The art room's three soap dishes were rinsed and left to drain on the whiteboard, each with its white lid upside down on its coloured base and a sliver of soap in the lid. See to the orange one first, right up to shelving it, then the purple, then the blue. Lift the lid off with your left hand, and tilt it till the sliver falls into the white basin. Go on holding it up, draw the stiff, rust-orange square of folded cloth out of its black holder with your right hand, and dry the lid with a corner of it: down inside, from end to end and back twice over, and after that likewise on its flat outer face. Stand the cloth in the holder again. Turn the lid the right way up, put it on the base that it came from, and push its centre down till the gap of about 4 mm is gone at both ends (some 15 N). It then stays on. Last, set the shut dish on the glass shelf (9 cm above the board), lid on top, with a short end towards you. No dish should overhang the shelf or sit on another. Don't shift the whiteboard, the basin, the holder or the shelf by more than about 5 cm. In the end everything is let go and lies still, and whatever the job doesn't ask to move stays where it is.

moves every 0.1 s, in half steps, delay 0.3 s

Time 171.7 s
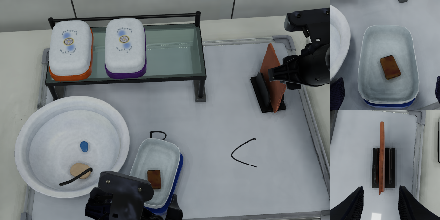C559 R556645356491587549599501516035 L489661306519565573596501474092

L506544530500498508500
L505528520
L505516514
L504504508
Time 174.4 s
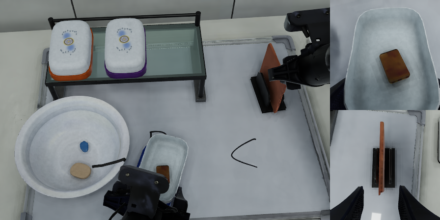C559 R556645356491587549599501516035 L495671313520564574596502472078

L526506497
L522506493
L520506493496504502490
L522506493496504502490
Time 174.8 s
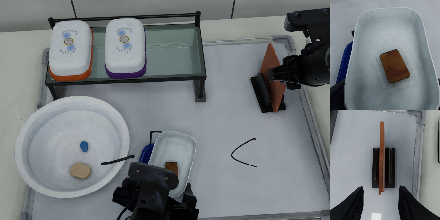C559 R556645356491587549599501516035 L498671315521563575596501472078

L526506493496504500490
L522506491496504500490
L517506489496504500490
L513508489496504500490
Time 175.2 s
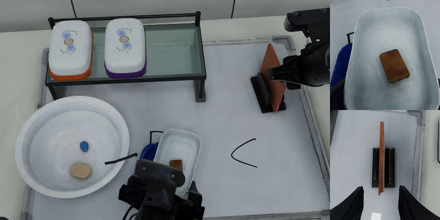C559 R556645356491587549599501516035 L501671316520564574596502472078

L511508489496504500490
L511508489496504500490
L511508489496504500490
L509506488
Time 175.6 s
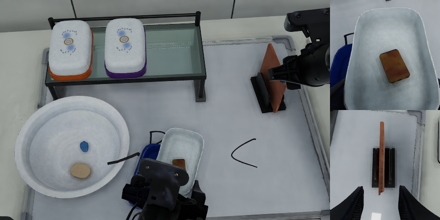C559 R556645356491587549599501516035 L502671316520564574596501473078

L506506490
L502506492
L500506494
L500504496
L498504498
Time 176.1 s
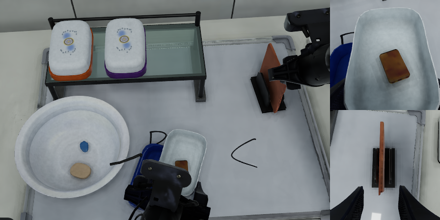C559 R556645356491587549599501516035 L503671315521564574596501471078

L498504498
L498504498
L498504498
L498504498
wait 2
L510502502
L520500505
L532498510
L539498512
L538502508
L532506504
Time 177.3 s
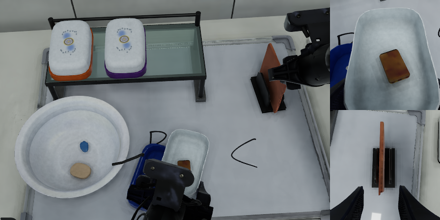C559 R556645356491587549599501516035 L505671316522564574596501471078

L532506504
L534500508
L525490513
L523490511
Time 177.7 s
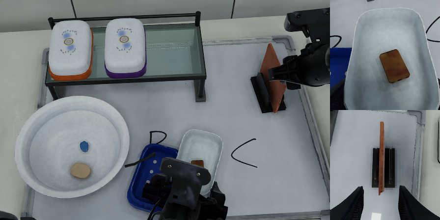C559 R556645356491587549599501516035 L511673315523566572595500469077

L521490511
L523490511
L521490511
L517490511
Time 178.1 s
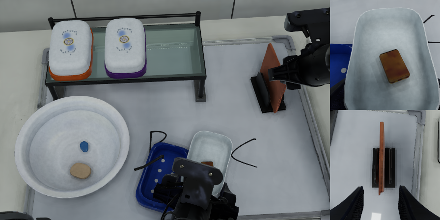C559 R556645356491587549599501516035 L516673316523566572595500470077

L517490511
L517490511
L515490511
L509490510
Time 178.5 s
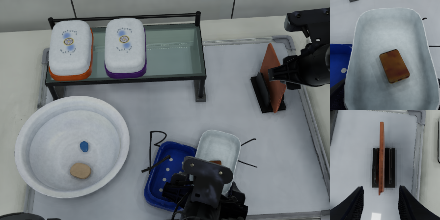C559 R556645356491587549599501516035 L519673316523566572595500470077

L501492510
L500490508
L500490508
L498492508
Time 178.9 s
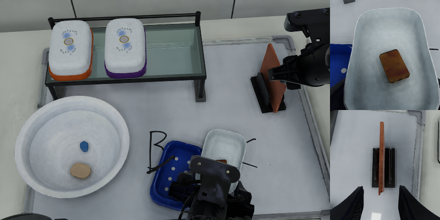C559 R556645356491587549599501516035 L521673317523566572595500470077

L500490508
L498492508
L498492508
L498492508
L498492506
L498494506
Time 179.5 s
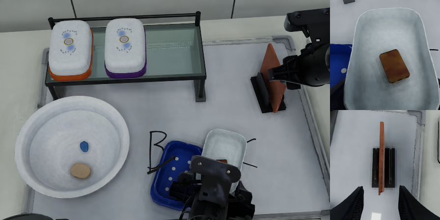C559 R556645356491587549599501516035 L522673317522566572595500470077

L498494506
L498494506
L498494504
L498494504
L498494504
L500496502
L500496502
L500496502
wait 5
L500484498500506498490
L500470496500512498490
L500460492500518500490
L501458490498522500490
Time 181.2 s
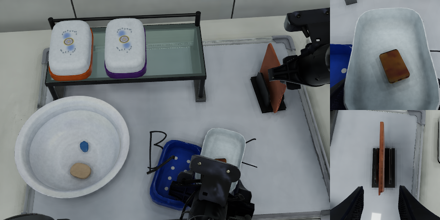C559 R556645356491587549599501516035 L521673317522565573596501471077

L500474492498516502490
L502490494498510502490
L502500494498506502490
L500504494
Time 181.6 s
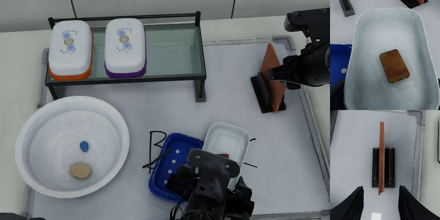C559 R556645356491587549599501516035 L521666317528564571593500463077

L500504494
L500504494
L500502496
hold
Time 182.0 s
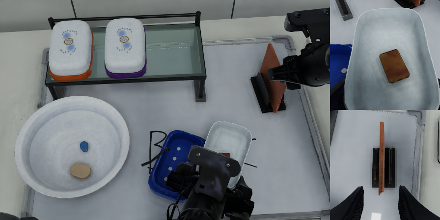C559 R556645356491587549599501516035 L521666317528565571593501462077

hold
hold
hold
L500510500
